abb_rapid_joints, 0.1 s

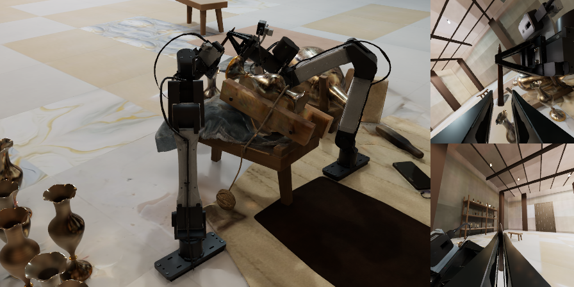R joints 32 83 53 64 -4 1, 358 -113 459, 66 50 56, 59 -81 3, 9. L joints -38 112 88 47 38 23, 378 -69 410, 20 -93 31, -74 -35 -58, 32. Camera -745 899 851, 67 -57 -47, -65 -76 0
T_ROB_R: MoveAbsJ [31.9,82.6,52.9,63.7,-4.5,1.0], vmax, fine, tool0;
T_ROB_R: g_MoveTo 8.8;
T_ROB_L: MoveAbsJ [-37.5,111.8,87.9,47.0,38.2,22.7], vmax, fine, tool0;
T_ROB_L: g_MoveTo 31.7;

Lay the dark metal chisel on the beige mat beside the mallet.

T_ROB_R: MoveAbsJ [31.1,79.7,51.4,60.3,-4.2,2.0], vmax, fine, tool0;
T_ROB_R: g_MoveTo 0.0;
T_ROB_L: MoveAbsJ [-33.9,105.9,77.5,55.2,42.0,19.4], vmax, fine, tool0;
T_ROB_L: g_MoveTo 32.3;
